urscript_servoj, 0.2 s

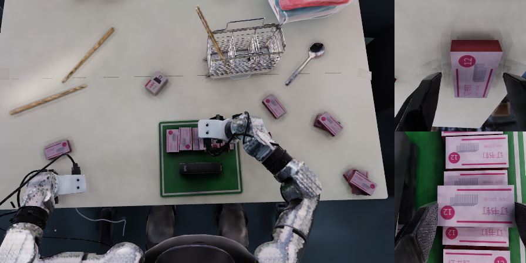R joints -60 -40 55 11 21 33 61, 305 -32 36, 0 57 -82, 100 1 0, 68. L joints -60 102 -97 1 -4 10 -49, 165 403 17, -3 26 -96, -99 -11 0, 60. Camera 149 7 863, 21 -1 -98, -1 -100 1
servoj([-1.0429, -0.6919, 0.9626, 0.2002, 0.3606, 0.5834, 1.0610]) # right
rq_move(44) # right
servoj([-1.0433, 1.7819, -1.6881, 0.0237, -0.0649, 0.1708, -0.8467]) # left
rq_move(69) # left

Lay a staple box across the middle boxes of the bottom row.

servoj([-1.0308, -0.6884, 0.9708, 0.2067, 0.3550, 0.5739, 1.0552]) # right
rq_move(74) # right
servoj([-1.0428, 1.7819, -1.6892, 0.0241, -0.0655, 0.1708, -0.8438]) # left
rq_move(82) # left
